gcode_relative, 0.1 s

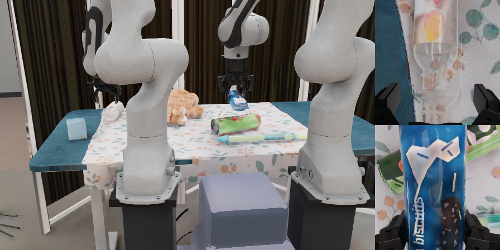R 383 -38 153, 2 -2 -100, 5 -100 2, 48. L 539 497 109, 39 0 -92, -2 -100 -1, 73. Camera -906 119 458, 95 2 -30, 2 -100 -1

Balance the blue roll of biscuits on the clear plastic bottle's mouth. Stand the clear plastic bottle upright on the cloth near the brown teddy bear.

T1 G91 G1 X0.8 Y-9.6 Z4.2 A0.1 B0.0 C-1.1 S36.1
T2 G91 G1 X-0.5 Y0.2 Z0.0 A-0.2 B0.2 C0.2 S72.6
